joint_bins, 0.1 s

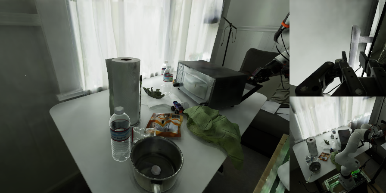R joints -56 49 -22 -82 57 102 -71, 336 -584 110, 52 37 -77, 30 76 57, 30. Camera 105 493 419, 69 -57 -45, -63 -78 3

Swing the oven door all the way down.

125 132 130 132 129 126 128 89
